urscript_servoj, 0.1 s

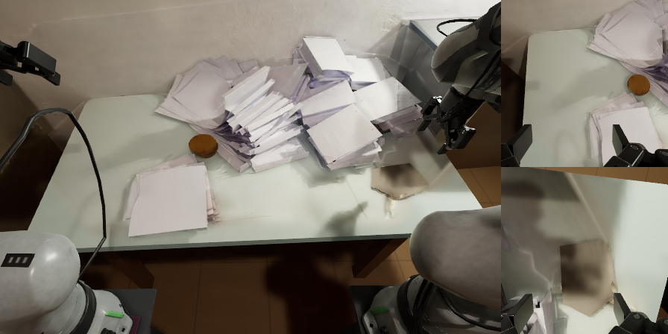R joints -20 -4 -2 -145 2 140 55, 418 -516 155, -1 3 -100, -98 -18 0, 88. L joints 4 -65 7 -161 1 127 8, 351 401 404, 50 -2 -87, -2 -100 1, 88. Camera -107 -3 709, 62 -1 -78, -1 -100 0
servoj([-0.3502, -0.0769, -0.0376, -2.5289, 0.0377, 2.4362, 0.9600]) # right
rq_move(1) # right
servoj([0.0726, -1.1262, 0.1225, -2.8184, 0.0225, 2.2097, 0.1421]) # left
rq_move(0) # left

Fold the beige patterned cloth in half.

halt
